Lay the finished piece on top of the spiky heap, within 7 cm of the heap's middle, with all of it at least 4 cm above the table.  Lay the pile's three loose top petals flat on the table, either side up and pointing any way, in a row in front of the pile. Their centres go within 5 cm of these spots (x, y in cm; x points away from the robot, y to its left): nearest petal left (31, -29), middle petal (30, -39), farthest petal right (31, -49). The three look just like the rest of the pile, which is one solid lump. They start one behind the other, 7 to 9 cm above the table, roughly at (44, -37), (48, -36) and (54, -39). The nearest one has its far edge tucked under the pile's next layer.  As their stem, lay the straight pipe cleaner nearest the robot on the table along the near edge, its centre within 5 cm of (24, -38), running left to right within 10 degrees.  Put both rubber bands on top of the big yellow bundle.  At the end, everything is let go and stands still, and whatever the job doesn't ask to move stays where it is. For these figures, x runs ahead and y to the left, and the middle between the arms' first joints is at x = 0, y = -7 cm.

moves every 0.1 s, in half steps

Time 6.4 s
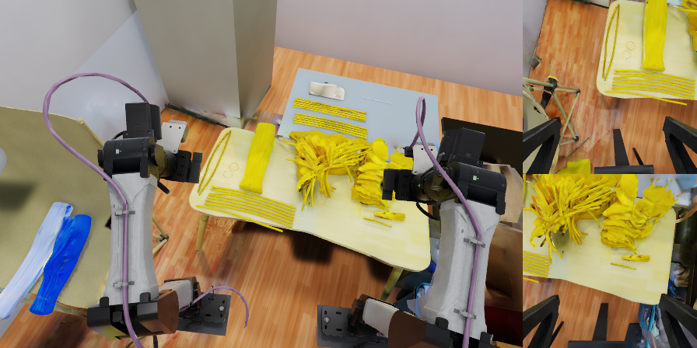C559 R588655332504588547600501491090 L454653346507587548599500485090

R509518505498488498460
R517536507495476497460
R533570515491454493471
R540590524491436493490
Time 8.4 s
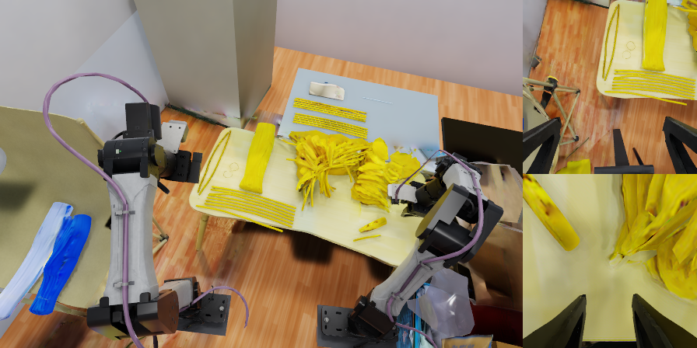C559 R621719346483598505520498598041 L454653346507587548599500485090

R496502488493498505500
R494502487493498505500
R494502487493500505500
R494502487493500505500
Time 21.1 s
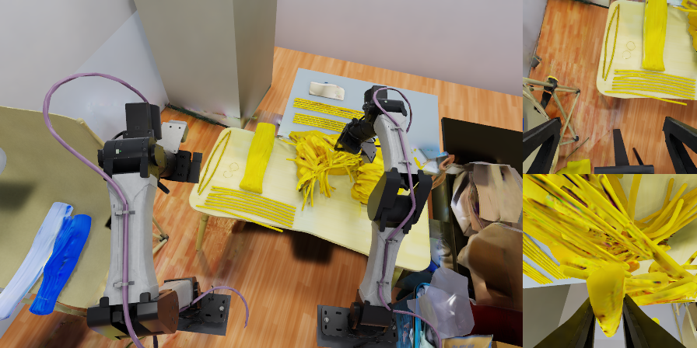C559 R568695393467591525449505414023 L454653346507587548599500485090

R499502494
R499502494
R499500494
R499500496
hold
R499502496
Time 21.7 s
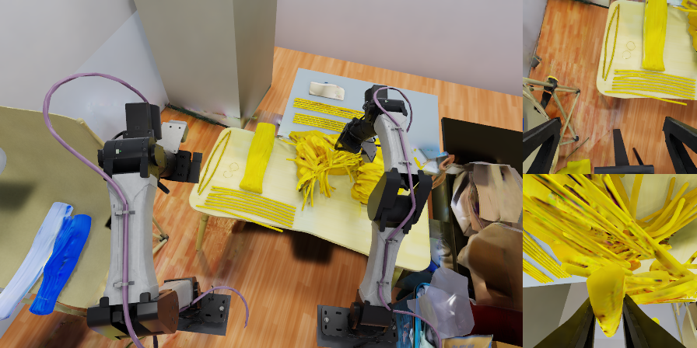C559 R568695393467591526449506414023 L454653346507587548599500485090

R499504496
R499504496
R500504498
hold
hold
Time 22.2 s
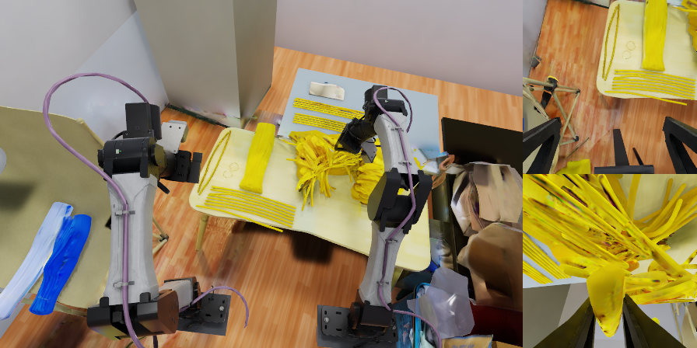C559 R568695392467591525449505414023 L454653346507587548599500485090

R500502500500500500517
R500502500500500500517
R500502500500500500513
hold
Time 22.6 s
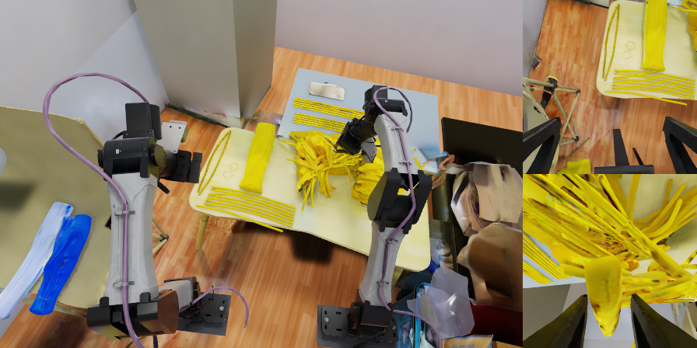C559 R568695392467591525449505414038 L454653346507587548599500485090

hold
hold
R505484493
R514466488
R532450462500484486500
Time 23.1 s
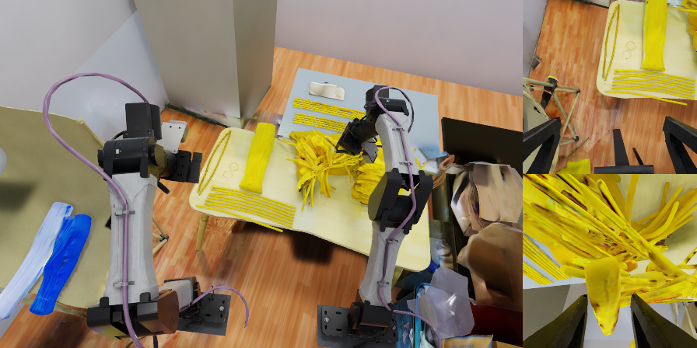C559 R569694392467591524449505414038 L454653346507587548599500485090

R547438438499468470500
R558464410495444446500
R563484391493426428500
R559524403491420420500
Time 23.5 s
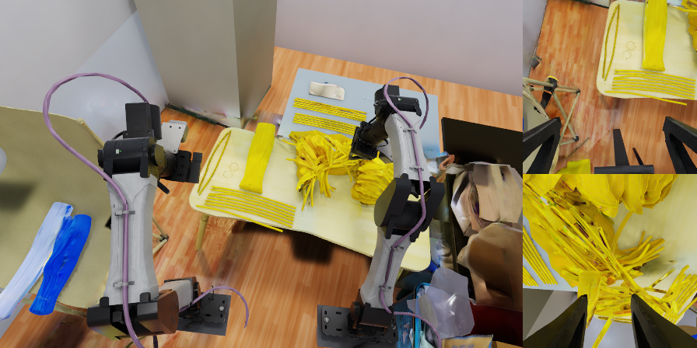C559 R577689378484597516474511404038 L454653346507587548599500485090

R556558430493420420500
R544572471497428430500
R536570496502436437500
R533544515508450450500
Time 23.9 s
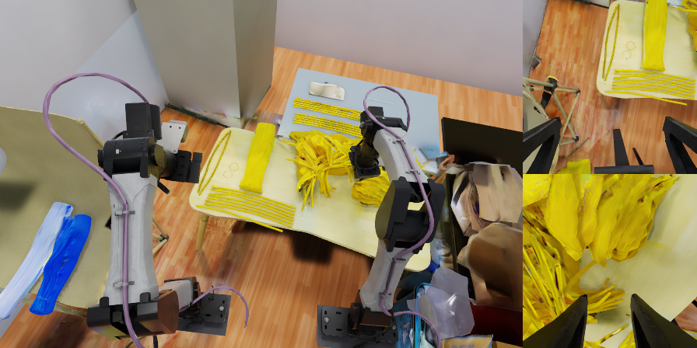C559 R582703368509599507512505401038 L454653346507587548599500485090

R529520518512462460500
R522496523514476473500
R513484520513486482500
R507482517510492488500
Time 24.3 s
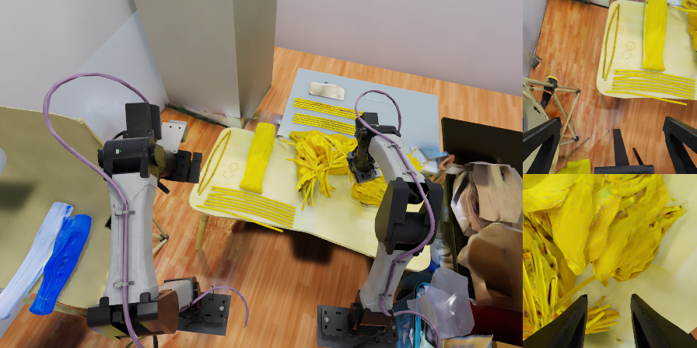C559 R585705369519598511524507403038 L454653346507587548599500485090

R502486510507496491500
R499490506505498493500
R499490504505498493500
R498492502503498495500
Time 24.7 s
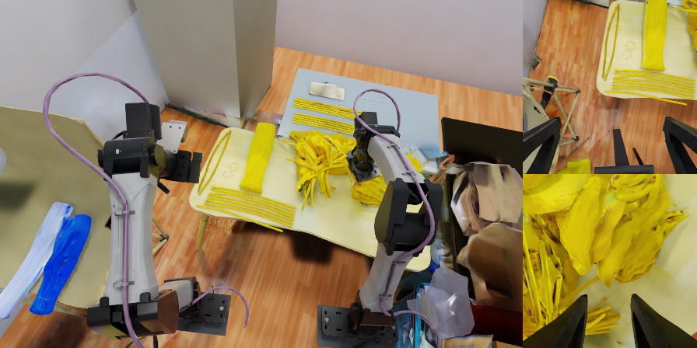C559 R585705370521597513526507404038 L454653346507587548599500485090

R500494502
R502496502
hold
hold
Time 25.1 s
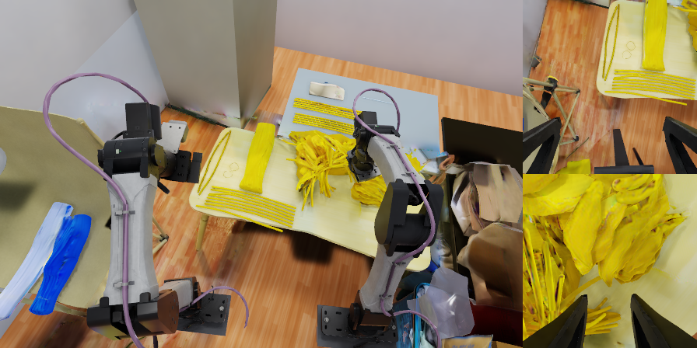C559 R585704370522597514526508404038 L454653346507587548599500485090

hold
R496518503500502500500
R495538507500504500500
R499556508500506500500
R502568510498506500500
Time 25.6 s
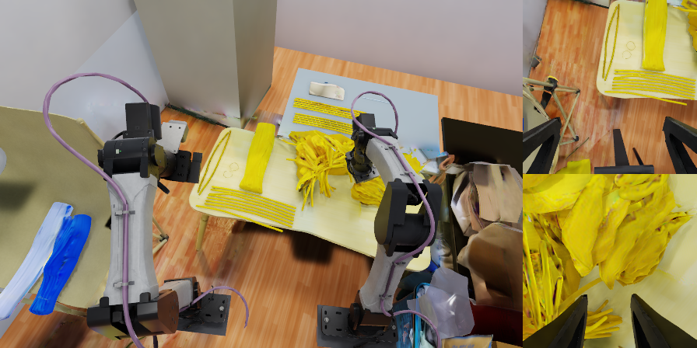C559 R585706371522596515526509404038 L454653346507587548599500485090

R512562510498506500500
R520556509496506501500
R521548505494506501500
R520540501494504501500
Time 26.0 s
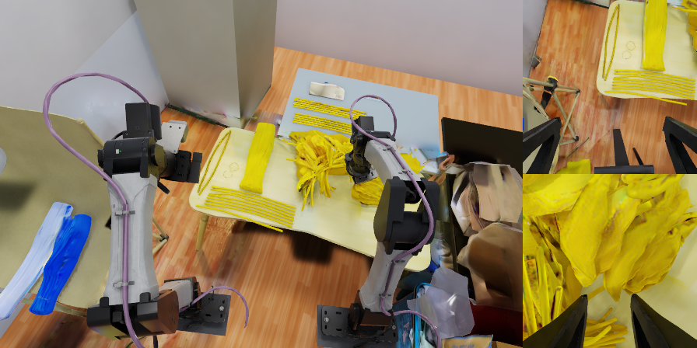C559 R586710372523596517525511404038 L454653346507587548599500485090

R516536497494504501500
R512536496492502501500
R507536495492502501500
R507536495490502502500
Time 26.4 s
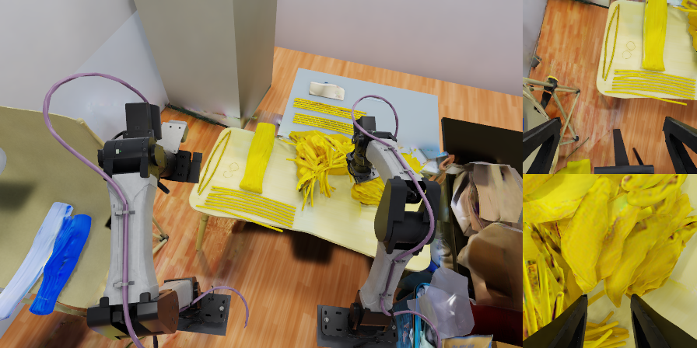C559 R587710373523596517525512404038 L454653346507587548599500485090

R507536493490502502500
R507536493490502502500
R507530495492502501500
R505530495492502501500
R505528493492502501500
R505528493492502501500
R505528493492502501500
R505528493492502501500
R505528493492502501500
R505526493492502501500
R505528493492502501500
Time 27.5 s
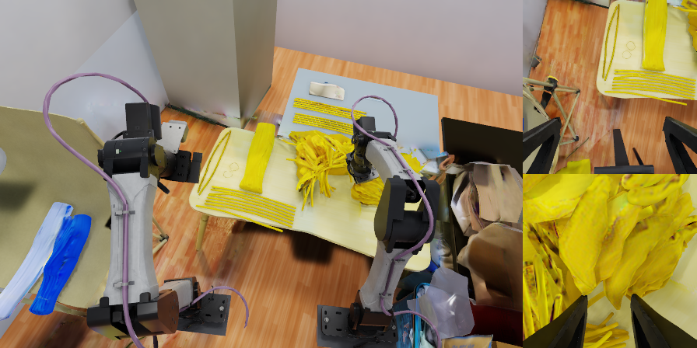C559 R587711373523596517525511404038 L454653346507587548599500485090

R505528493492502501500
R505526493494502501500
R509526491494502501500
R510526488494504501500
R508528489492504501500
R508528489492504501500
R508526489494504501500
R508528489492504501500
R508528489492504501500
R508528489494504501500
R508528489494504501500
R508528489492504501500
R508526489492504501500
R508528489492504501500
R508528489492504501500
R508528489494504501500
R508526489494504501500
R508528489492504501472
R508528489492504501472
R511528482490504500485
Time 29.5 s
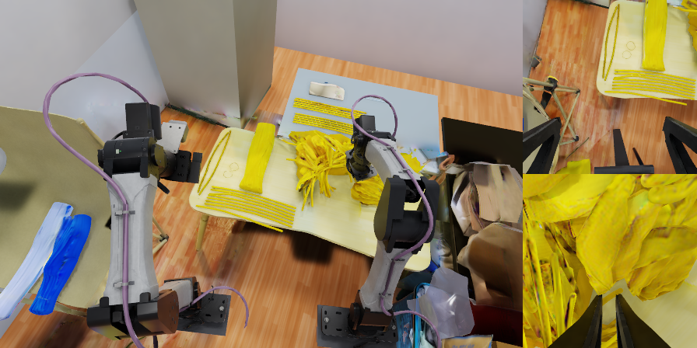C559 R586710376521595521525516405011 L454653346507587548599500485090

R515528469484504499500
R515528469484504499500
R515528469484504499500
R515528469484504499500
R515528469484504499500
R515528469484504499500
R513528470484504499500
R515528469484504499500
R515526469484504499500
R515528469484504499500
R515526469484504499500
R513526470484504499500
R515528469484504499500
R515526469484504499500
R515528469484504499500
R513526470484504499500
R513526470484504499500
R515526469484504499500
R515526469484504499500
R513528470484504499500
R513526470484504499500
R515526469484504499500
R515528469484504499500
R513528470484504499500
R513526470484504499500
R515526469484504499500
R515526469484504499500
R513526470484504499500
R513528470484504499500
R515526469484504499500
R515528469484504499500
R512510472484504499527
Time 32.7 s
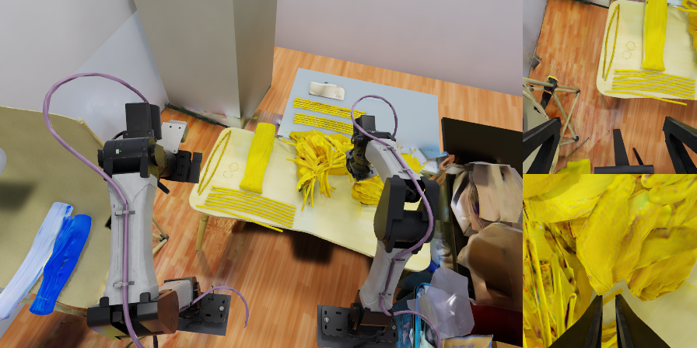C559 R586711375521596520525515404017 L454653346507587548599500485090

R508492474484504499527
R509474482488514500514
R510454496496522501500
R530450485499550504500
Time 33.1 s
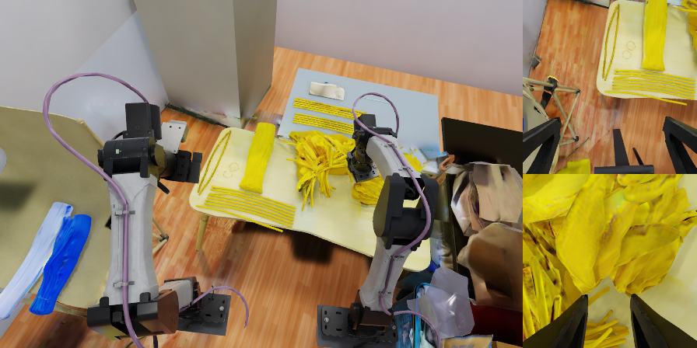C559 R587710372521597511519507402038 L454653346507587548599500485090

R548448474501574506500
R556452469503586508500
R545458466501588508500
R528462471503576508500
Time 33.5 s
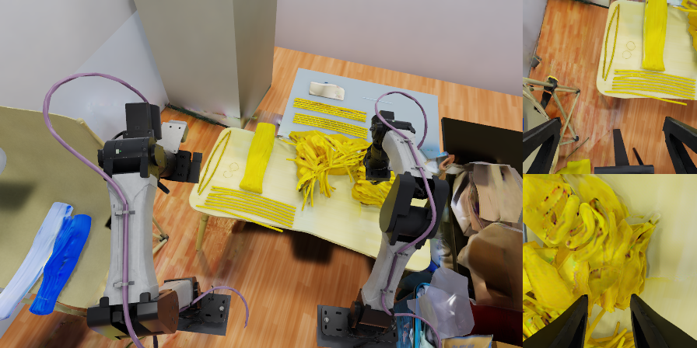C559 R597707368522598502484505401038 L454653346507587548599500485090

R519464477503566508500
R507466483505552507500
R503468491505542507500
R492470499507526505500
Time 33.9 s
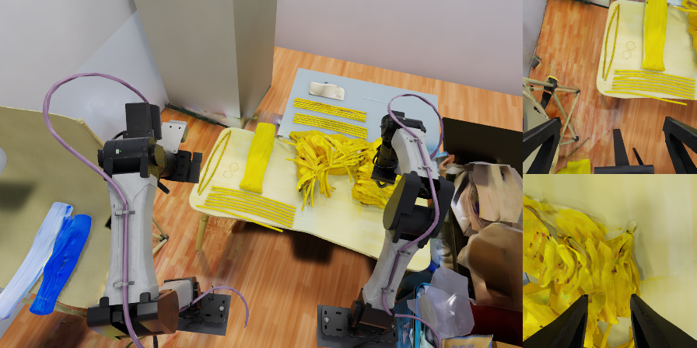C559 R603705364520598494454504411038 L454653346507587548599500485090

R485472505507514505500
R481474507507506505500
R481474509507502505500
R482474511507502505500
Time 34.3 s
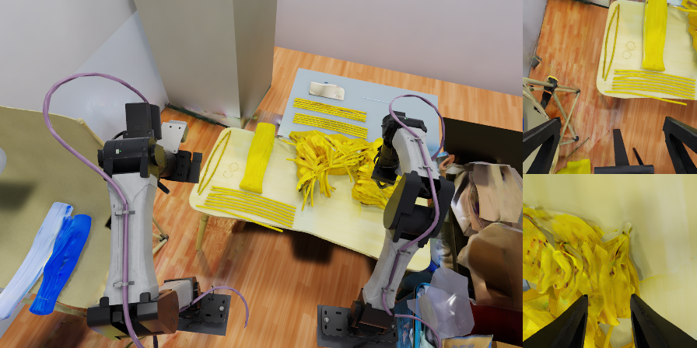C559 R603705364520598492450503413038 L454653346507587548599500485090

R482474511509500505500
R483476511507500505500
R486484504505500503500
R490484504
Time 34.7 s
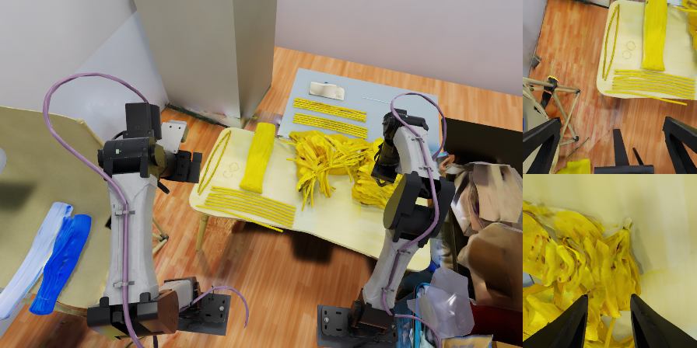C559 R602703364518598494449504414038 L454653346507587548599500485090

R492488503
R494488503
R498488502
R500488502
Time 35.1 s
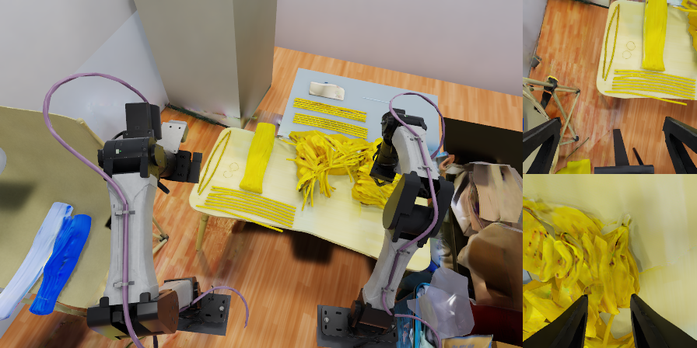C559 R601703365517598494449503414038 L454653346507587548599500485090

R502490502
R502490502
R502492502
R502494500
hold
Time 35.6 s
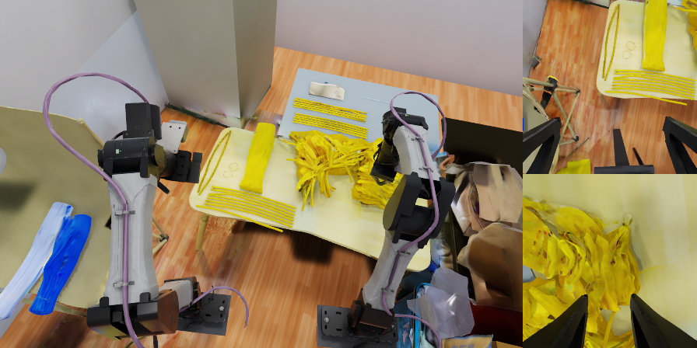C559 R601702365518598495449505414038 L454653346507587548599500485090

hold
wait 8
R502502500500484498492
R502502502498466498492
R502502502495438497500
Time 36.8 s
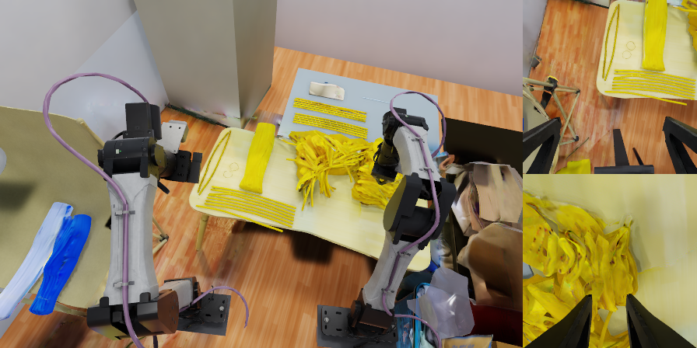C559 R601702364518598496457504410030 L454653346507587548599500485090

R505502505495416495500
R505504505495394493500
R508502509494378491500
R508500515496368488500
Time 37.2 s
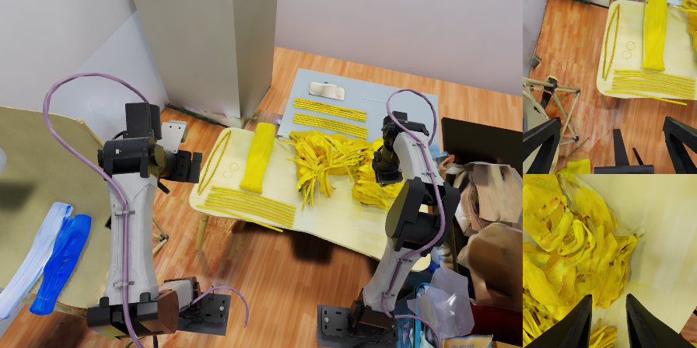C559 R601702363519598502503501400030 L454653346507587548599500485090

R509500519496364488500
R507502521496362490500
R507502521496362490500
R507504521495362493500
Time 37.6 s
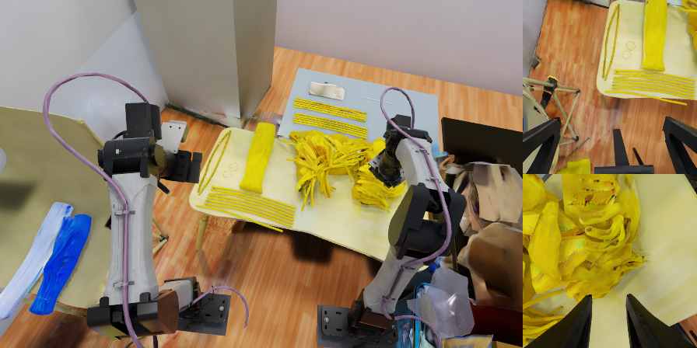C559 R601702362518598509563496422030 L454653346507587548599500485090

R505504521497360492500
R502502522497360494500
R499504518497360494500
R497502517497368496500
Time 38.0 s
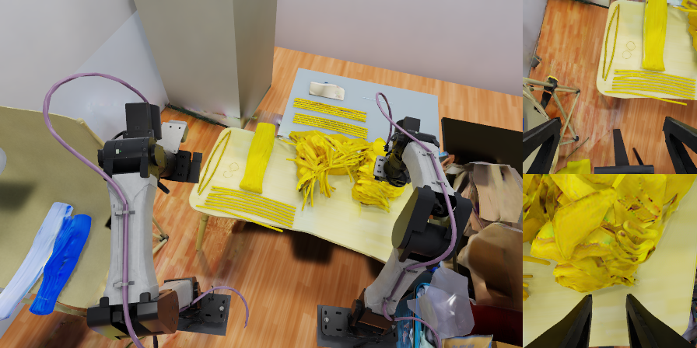C559 R603702363512598515597491476030 L454653346507587548599500485090

R494502515497376496500
R492502515500390498500
R492502515500404500500
R492502515500422502500
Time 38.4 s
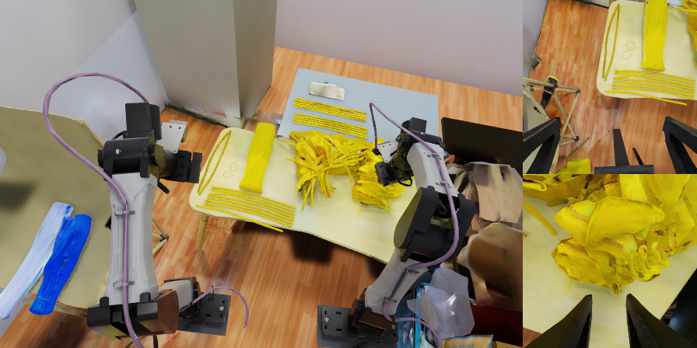C559 R603701363507598517596489526030 L454653346507587548599500485090

R494502515500438502500
R494508513501458504500
R491514509499474506500
R493516509499486508500
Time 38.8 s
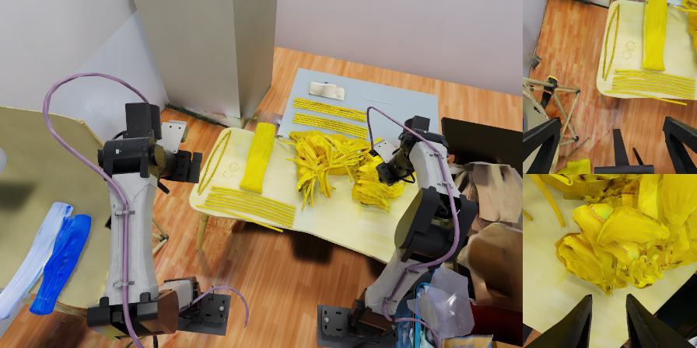C559 R603700364505598518589487544030 L454653346507587548599500485090

R494516511499492508500
R496516511499494508500
R496516511501496508500
R495516509499496508500
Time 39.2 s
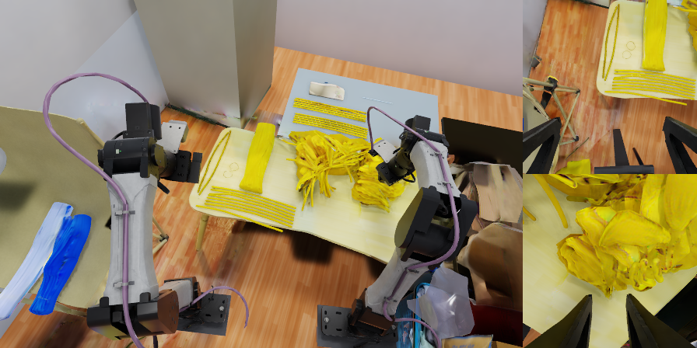C559 R603700364503598519588489547030 L454653346507587548599500485090

R497516507499498506500
R497510505
R498502502
hold
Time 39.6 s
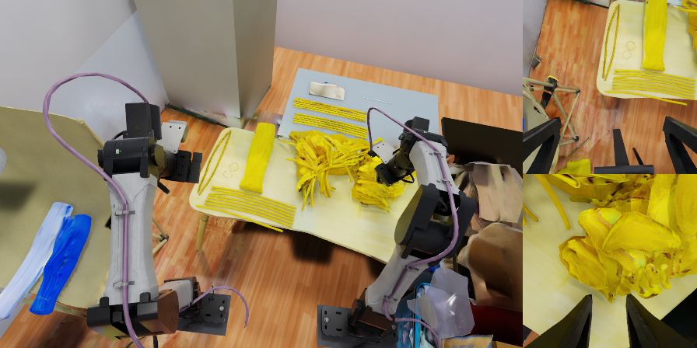C559 R602702365500598518588492547030 L454653346507587548599500485090

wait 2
R502508502
R503518504
R501528506
R501538506
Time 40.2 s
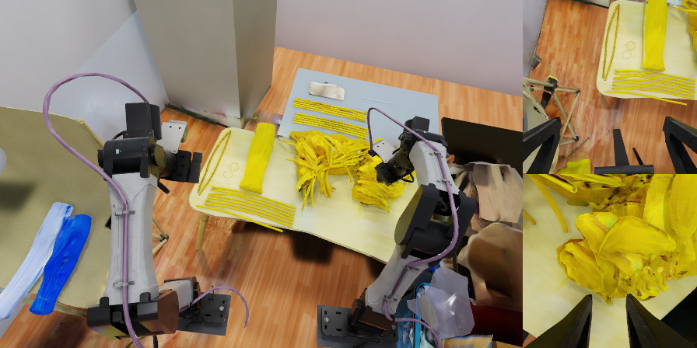C559 R602703366500598519588490547030 L454653346507587548599500485090

R498548502
R498550500
R498540500
R498532500
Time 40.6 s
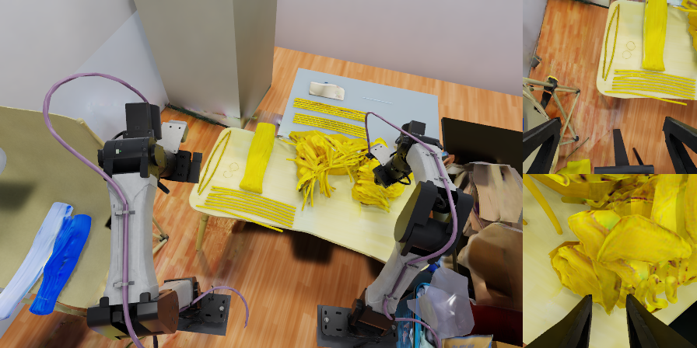C559 R603708366500598519588491547030 L454653346507587548599500485090

R498524500
R497522496
R495520495
R495520493
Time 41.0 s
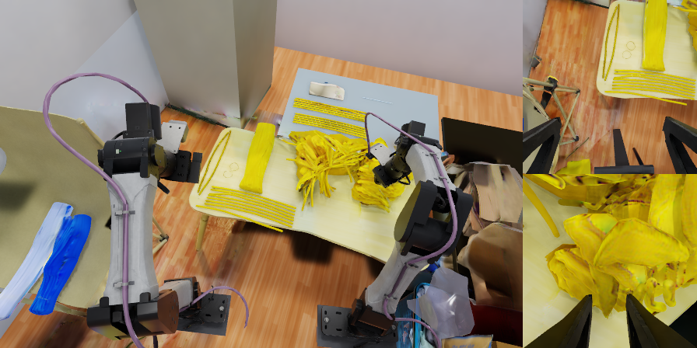C559 R603708367500598520588490547030 L454653346507587548599500485090

R495520493
R495520493
R497516494
R499510496
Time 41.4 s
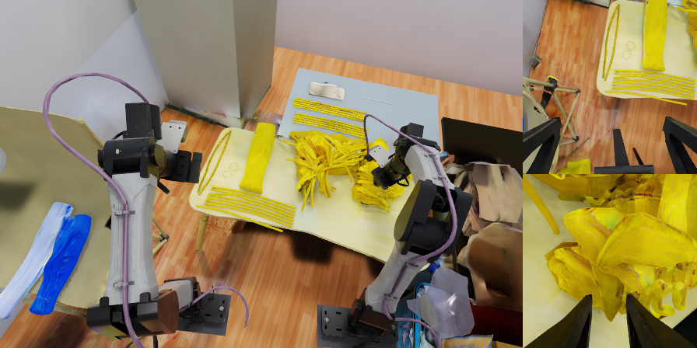C559 R602710366500598518588491547030 L454653346507587548599500485090

hold
hold
hold
hold
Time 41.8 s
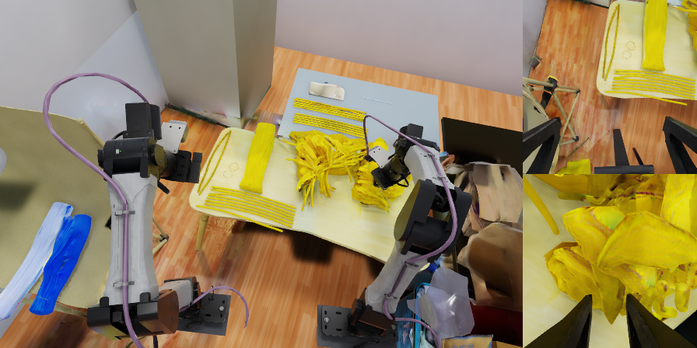C559 R602711366500598518588492547030 L454653346507587548599500485090

R500498500500500498479
R500498500500500498479
R502498500500502498490
hold
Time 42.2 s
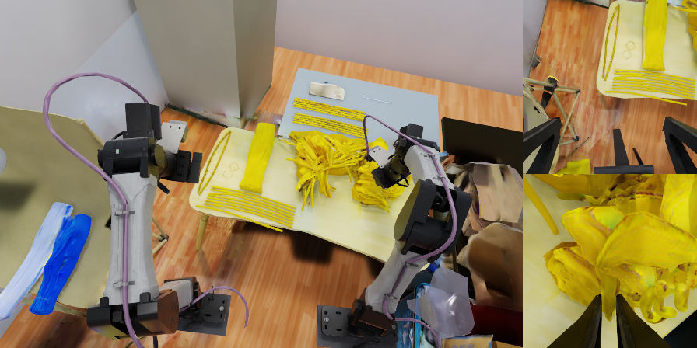C559 R603711366500598518588491547012 L454653346507587548599500485090

hold
hold
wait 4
R507494491500500500495
R516488483500498500508
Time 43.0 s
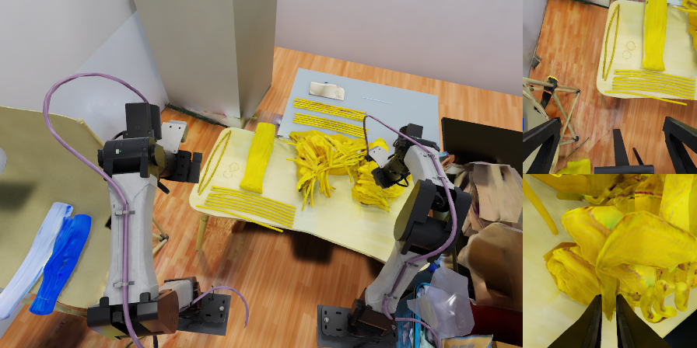C559 R603711366500598518588491547012 L454653346507587548599500485090

R524484474
R529478467
R532468456
R531462451
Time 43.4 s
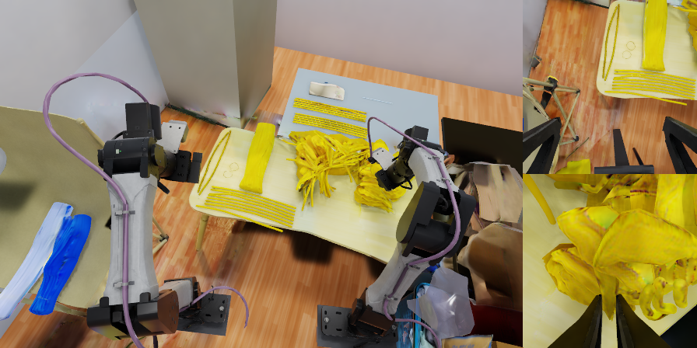C559 R604710364499598518588492548012 L454653346507587548599500485090

R523460454
R514460463
R508466474
R505472481
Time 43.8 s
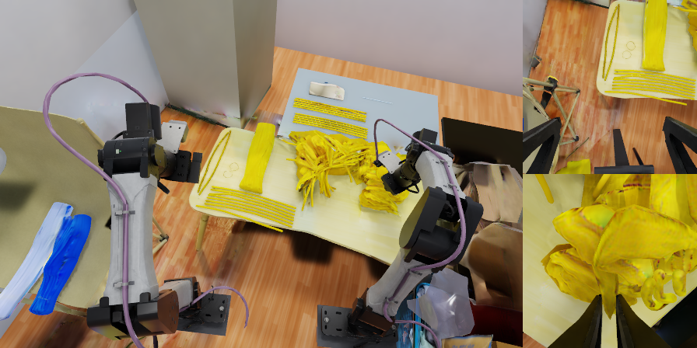C559 R607708359501598517588491547012 L454653346507587548599500485090

R502476488
R502476489
R502476489
R501478492
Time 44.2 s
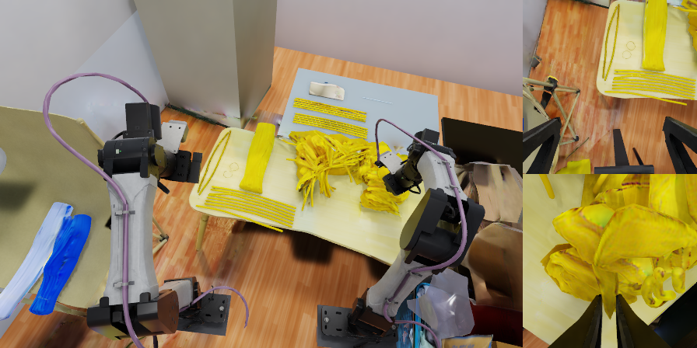C559 R608707358501599517588491547012 L454653346507587548599500485090

R499486496
R496494501
R496502501
R496502503
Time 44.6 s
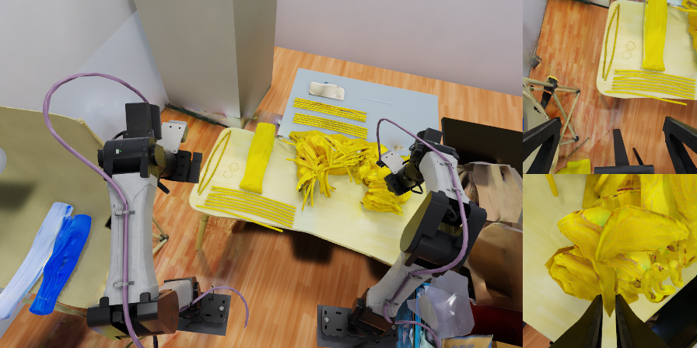C559 R608704357501598518588490547011 L454653346507587548599500485090

R497502505
R499502504
R499502504
R499502504
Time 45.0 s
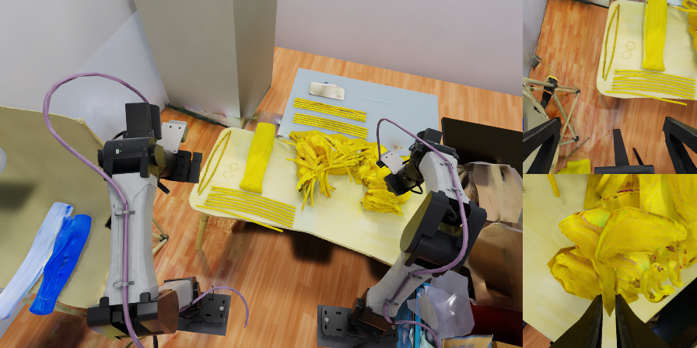C559 R608704357501598518588491548011 L454653346507587548599500485090

R501502504
hold
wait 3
R498508511
R495516521
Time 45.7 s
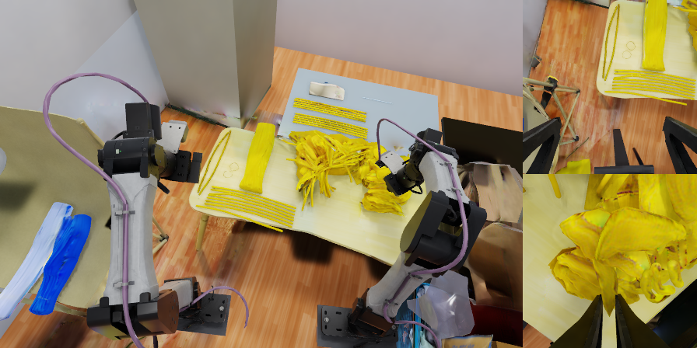C559 R608704357500598518588491548011 L454653346507587548599500485090

R492520528
R491526534
R488524540
R489518542
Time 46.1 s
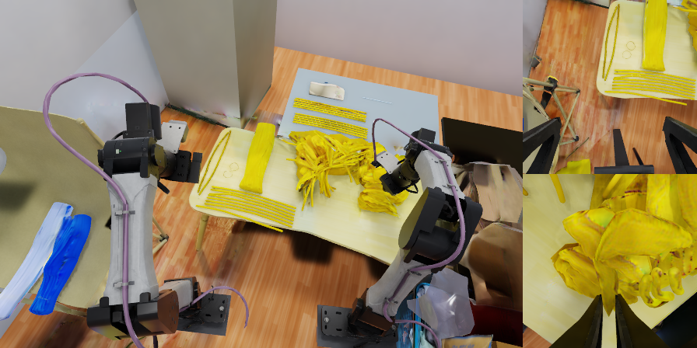C559 R605707359499599516587493549011 L454653346507587548599500485090

R491514542504504497500
R490514540504504497500
R492514536
R495514531
